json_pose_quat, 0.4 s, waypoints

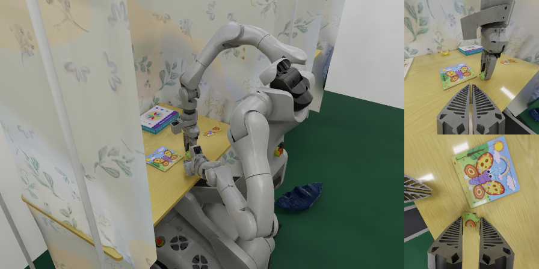R 429 -60 15, 0 0 -100, 92 -38 0, 52. L 367 51 49, 75 -44 -50, -51 -86 0, 4. Camera -419 1022 1061, 48 -67 -56, -81 -58 0
{"right": {"position": [0.429, -0.060, 0.015], "rotation": [0.001, -0.831, -0.556, -0.002], "gripper": 0.052}, "left": {"position": [0.367, 0.051, 0.049], "rotation": [0.130, 0.834, -0.228, 0.485], "gripper": 0.004}}

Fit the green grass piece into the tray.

{"right": {"position": [0.430, -0.061, 0.028], "rotation": [-0.001, -0.831, -0.557, 0.000], "gripper": 0.049}, "left": {"rotation": [0.131, 0.834, -0.228, 0.485]}}
